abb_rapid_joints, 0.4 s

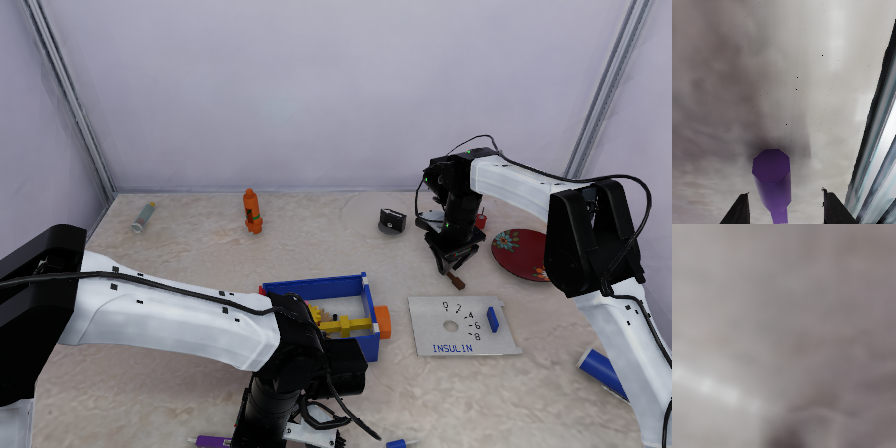R joints 20 147 131 -73 1 -7, 464 -219 20, 1 0 -100, 47 -88 1, 26. L joints -73 114 76 -68 -5 23, 105 123 39, 0 27 -96, -99 11 3, 39. Camera -169 10 665, 77 0 -64, 0 -100 0
T_ROB_R: MoveAbsJ [20.0,147.3,131.5,-72.9,0.6,-6.9], vmax, fine, tool0;
T_ROB_R: g_MoveTo 26.2;
T_ROB_L: MoveAbsJ [-72.8,113.8,76.3,-67.6,-5.3,23.4], vmax, fine, tool0;
T_ROB_L: g_MoveTo 39.0;

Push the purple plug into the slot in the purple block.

T_ROB_R: MoveAbsJ [20.0,147.3,130.0,-72.5,0.6,-6.9], vmax, fine, tool0;
T_ROB_L: MoveAbsJ [-72.0,115.3,73.0,-63.9,-7.1,22.7], vmax, fine, tool0;
T_ROB_L: g_MoveTo 39.8;
